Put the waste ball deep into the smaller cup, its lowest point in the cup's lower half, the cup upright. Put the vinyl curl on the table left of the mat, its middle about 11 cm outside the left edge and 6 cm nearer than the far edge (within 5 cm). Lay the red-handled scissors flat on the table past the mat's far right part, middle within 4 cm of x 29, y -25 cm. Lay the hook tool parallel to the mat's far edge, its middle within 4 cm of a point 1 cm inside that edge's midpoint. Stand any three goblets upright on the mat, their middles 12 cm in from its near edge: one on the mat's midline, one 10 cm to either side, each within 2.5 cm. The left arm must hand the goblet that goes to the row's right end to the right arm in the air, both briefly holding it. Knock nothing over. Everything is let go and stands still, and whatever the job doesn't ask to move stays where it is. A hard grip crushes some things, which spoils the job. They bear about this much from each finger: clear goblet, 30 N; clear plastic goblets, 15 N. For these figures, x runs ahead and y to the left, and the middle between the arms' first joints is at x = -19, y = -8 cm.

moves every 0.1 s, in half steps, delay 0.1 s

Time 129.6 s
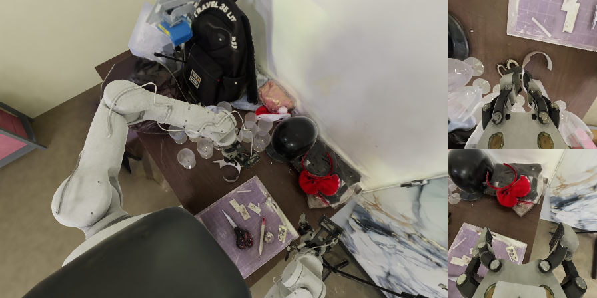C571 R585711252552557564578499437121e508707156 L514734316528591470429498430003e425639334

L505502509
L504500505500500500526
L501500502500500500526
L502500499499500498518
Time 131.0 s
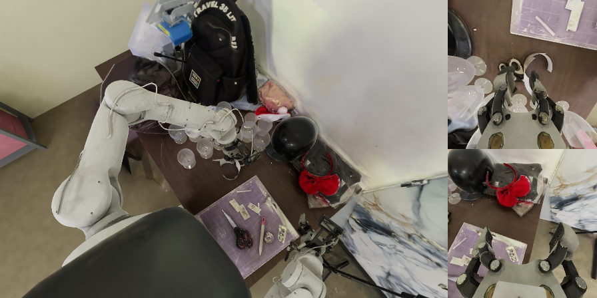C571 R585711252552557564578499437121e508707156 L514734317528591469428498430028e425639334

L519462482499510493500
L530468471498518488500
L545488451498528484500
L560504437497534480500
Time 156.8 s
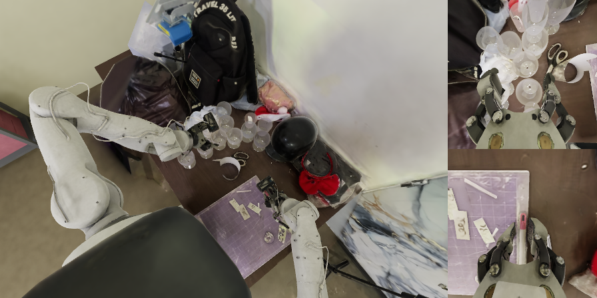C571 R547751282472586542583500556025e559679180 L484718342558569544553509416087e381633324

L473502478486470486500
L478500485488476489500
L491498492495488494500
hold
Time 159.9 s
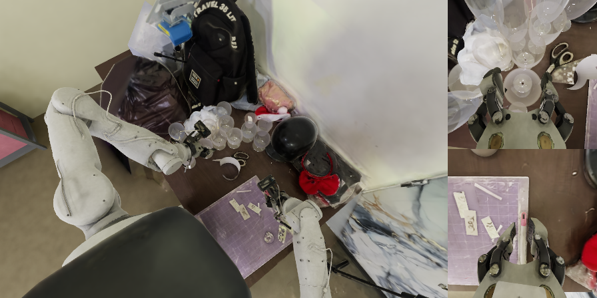C571 R547745281472586542583500556025e560677179 L481732339556567549567498426077e387638327

L499490498
L499478498
L502466503
L504466505
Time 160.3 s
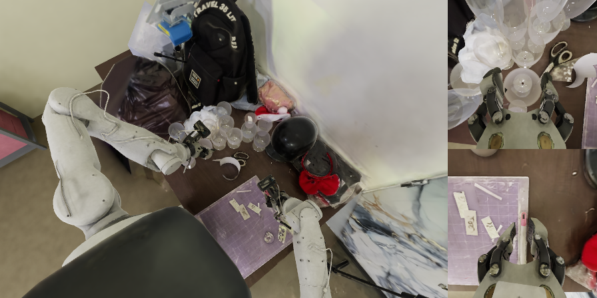C571 R547745281472586542583500556025e560677179 L480729338555568548567498426077e386637327

L505470506
L505474506
L505480506
L505480506
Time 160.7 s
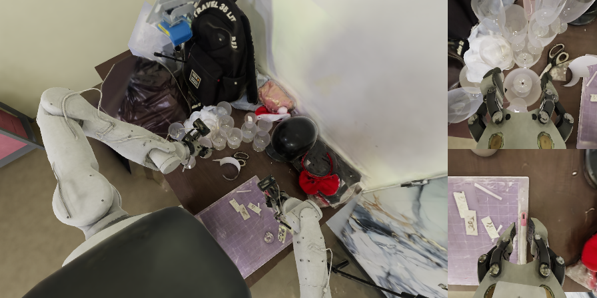C571 R547745281472586542583500556025e560677179 L480726338555568548567498426077e383636325

L505478506
L507476505
L508476507
L508478507
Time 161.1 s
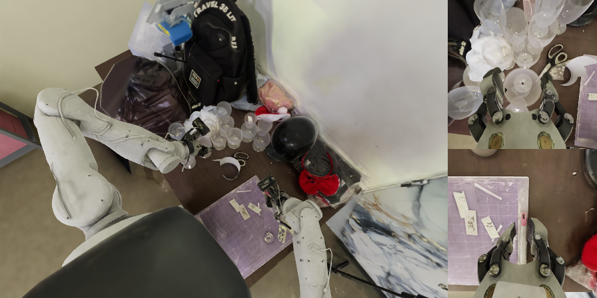C571 R547745281472586542583500556025e560677179 L479724338555569548567498426077e382635325

L506484508
L506488508
L506490508
L508490507
L508490507
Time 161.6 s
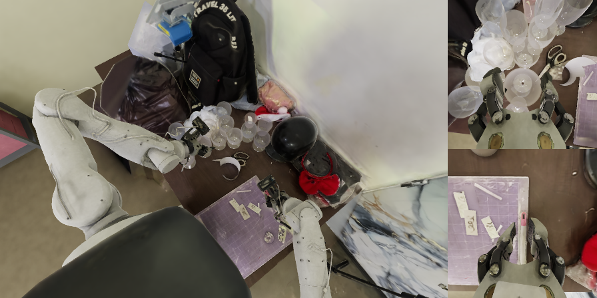C571 R547745281472586542583500556025e560677179 L480722338555568548567498426077e382635324

L505492506
L502494503
hold
hold
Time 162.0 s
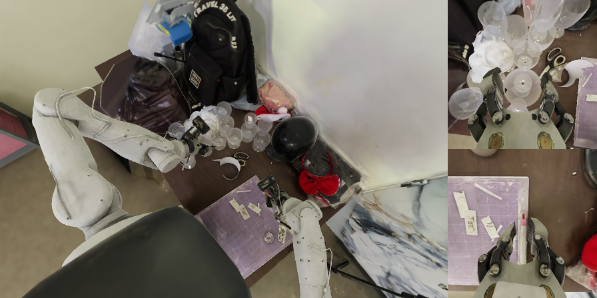C571 R547745281472586542583500556025e560677178 L480721339556567549567498426077e381635324

hold
R491492479509502505513 L504500476500512500500
R481484457519504511513 L508498455500522500500
R471484426524504517520 L505502429497532502500
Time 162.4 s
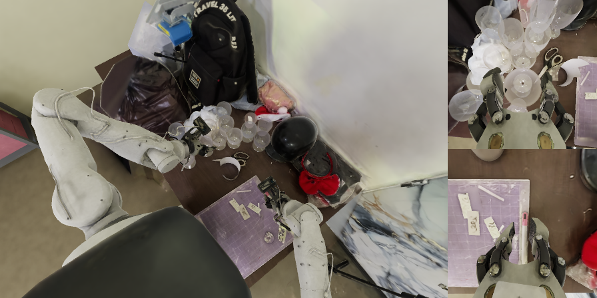C571 R545743278469582549584499555036e560676170 L482720335560566545561498421077e380635324

R461480413529504520514 L507502413497540502500
R461478403532506521520 L506504405498542501500
R457478398533508522514 L507504403498542501500
R456480394533508522520 L505504401497544502500
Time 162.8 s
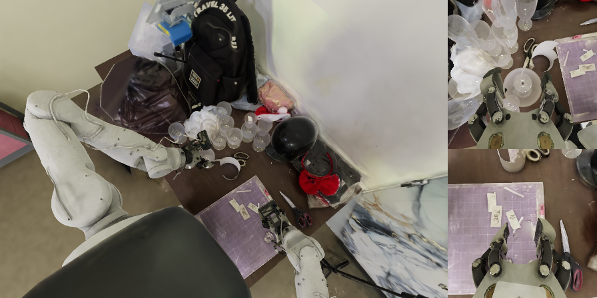C571 R538736261461561569586498551061e557671146 L485719317571566525534499406077e378634322

R456480394530506522514 L506504398497544502500
R457482398529506520520 L505502401497542502500
R458482403529506520514 L509502398497544502500
R461490413523504520508 L514500402498546501500
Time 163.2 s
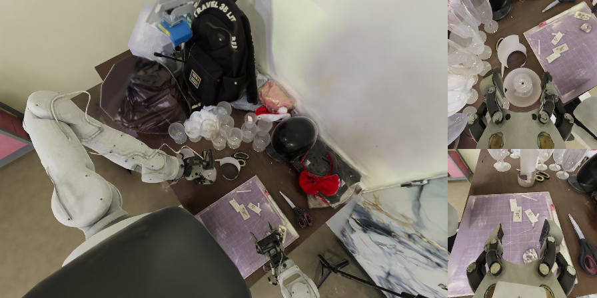C571 R529729241457532584589498546085e552659128 L489719295574567497497498400077e381635324

R469494430518504516500 L519500405500546503500
R483500463507502509500 L531498411500544503500
R493508485 L543496417500546500500e570522533
R499504498 L554494424500546497500e582526532
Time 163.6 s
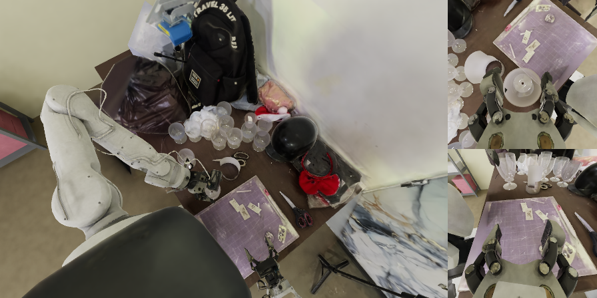C571 R526729234456525586589500545086e550655124 L495719278569568476468498405077e392637329

L558496425499544498500
L561498426500546500500
L563494429502546499500
L563494429502544499500
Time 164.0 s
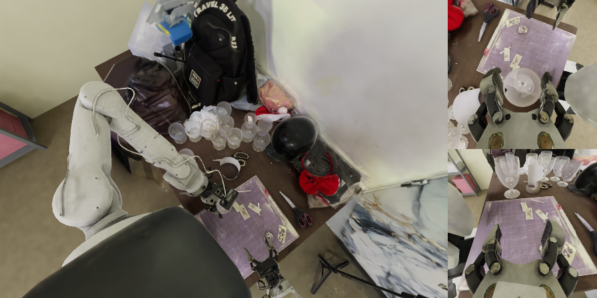C571 R527729234456525586589500545086e550655124 L506718262558567454439497421077e412640334

L563494429502544499500
L563496432500544500500e611520488
L561496436500542500500e605522480
L553496445500534500500
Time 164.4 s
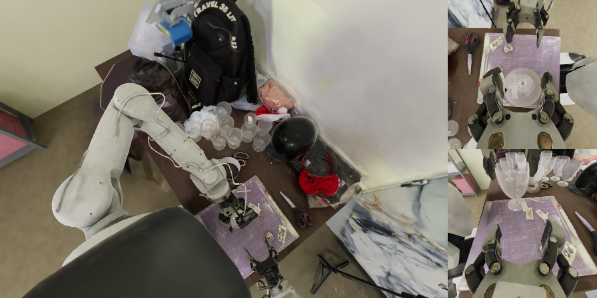C571 R526729234456525586589501545086e550655124 L519717248540568438417498444077e433642333

L542498453500528500500
L524500476500514500500
L509498493
hold
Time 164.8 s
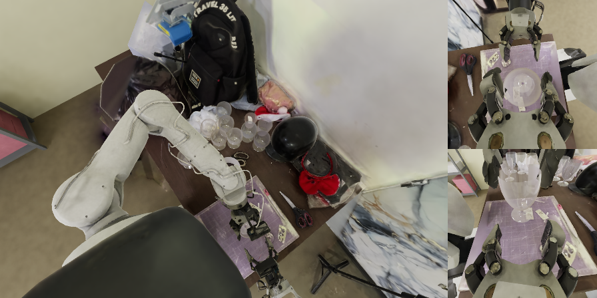C571 R526729234456525586589501545086e550656125 L524717242532568434411498454077e444644330

hold
R493500513
R485500530
R477494549
R475492558
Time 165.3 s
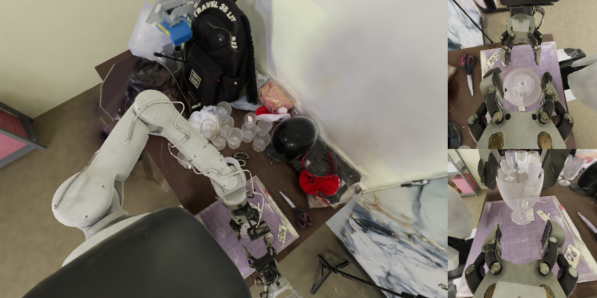C571 R523730240456526586589501545086e551660127 L524717242532568434411498454077e444643329

R477490557
R477492552
R484494538
R490492529
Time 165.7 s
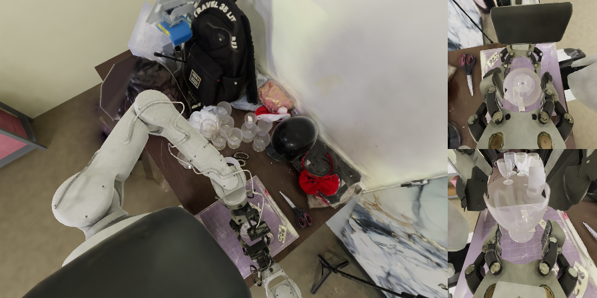C571 R519730248456525586589501545086e551665130 L524717241532568434411498454077e445643329

R497494515502500499495
R501494507502500499495
R502496503502500499494
R502496503502500499494
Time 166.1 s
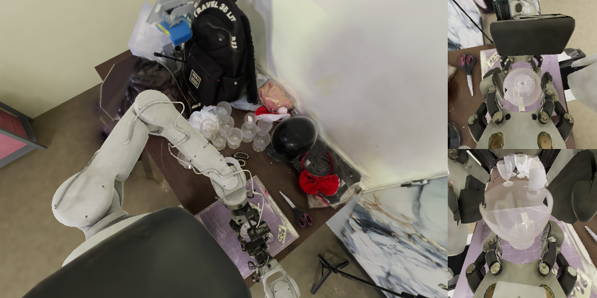C571 R518729250456525586589501545080e551667131 L524716241532568434411498454077e445643329

R502496503502500499494
R502496503502500499494
R501496502502500499494
R501498502500500500494
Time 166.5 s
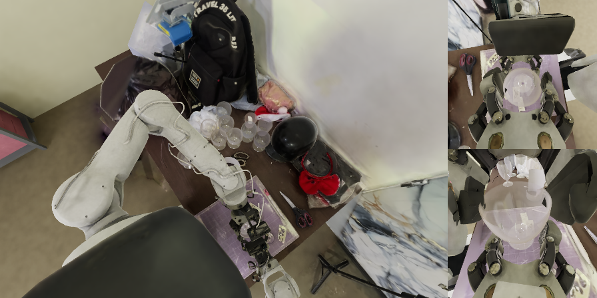C571 R518729250456525586589500545073e551667131 L524716241532568434411498454077e445643329

R500500500500500500494
R500500500500500500494
R500500500500500500494
R500500500500500500494
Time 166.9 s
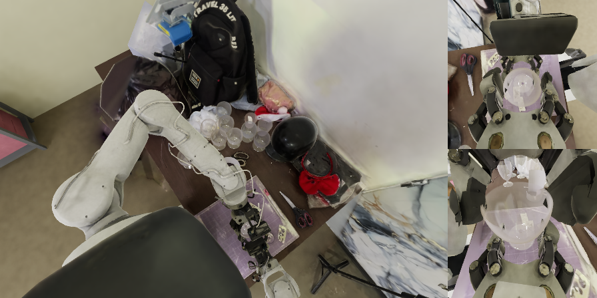C571 R518729250456525586589500545067e551667131 L524716242532568434411498454077e445643329

R500500500500500500495
R500500500500500500495
R500500500500500500507
hold
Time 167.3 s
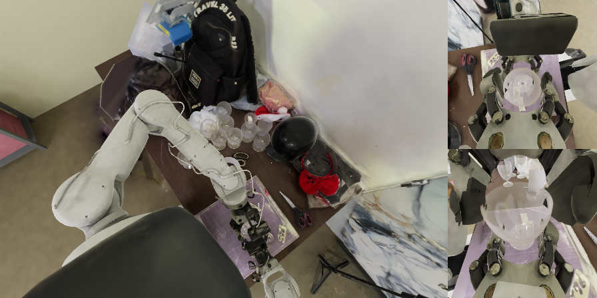C571 R518729250456525586589500545067e551667131 L524716242532568434411498454077e445643329

hold
hold
L497502500500500500517
L498502501500500500517
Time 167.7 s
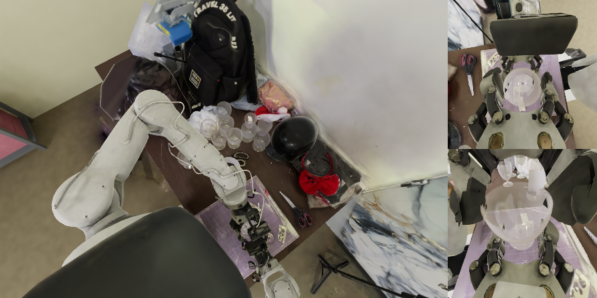C571 R518729250456525586589500545067e551667131 L524716241532568434411498454081e445643329

L501502502500500500512
L502502503
hold
hold
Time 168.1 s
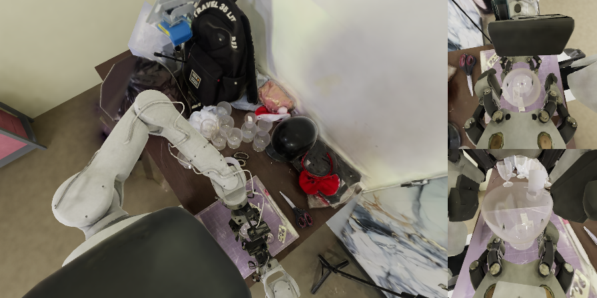C571 R518729250456525586589500545067e551667131 L524716241532567433411498455093e443643330

hold
L494486512
L489472522
R502504480 L477464539503496500500
R503510459 L469462551503494500500
R504522435 L453474566504488502500
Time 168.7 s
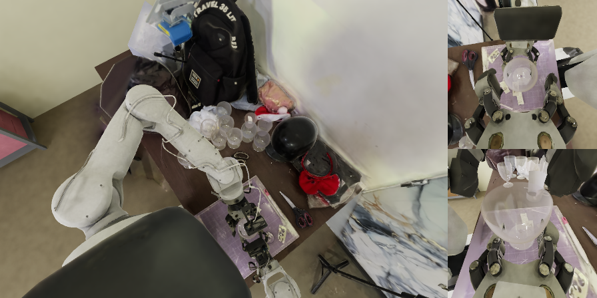C571 R519729247456524587589500545067e550665129 L519711248533569435412497452093e435639332

R503526421 L442490577507484505500
R507528413 L429506585506482508500
R506528411 L422512588506480508500e376500499
R504534422 L420516589507478509500e372502490
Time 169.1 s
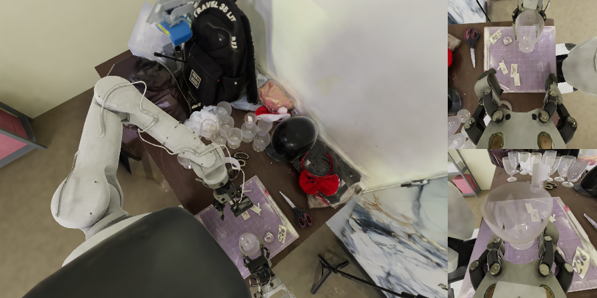C571 R520733231456524587589500545067e550658125 L505712266538573443419496441093e415635334

R503540433 L422512585506478508500
R502542455 L425512588508478507500
R502542473 L420516589509478508500
R498532488 L420516589507478509500
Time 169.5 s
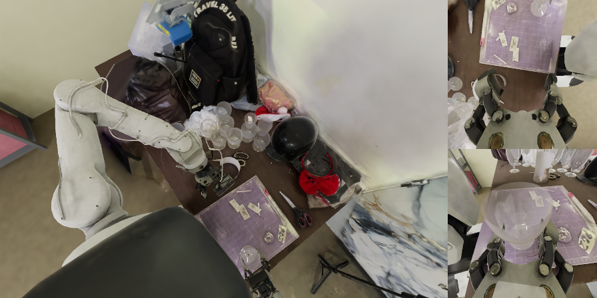C571 R521741222456525587589500545067e549658124 L488715287542579455431496428093e389634327

R496526495 L422516588507476509500
R496514498500500500523 L423516590509476508500
R496506498500500500523 L422514588506478508500
R498502497498500501515 L423514587506478508500
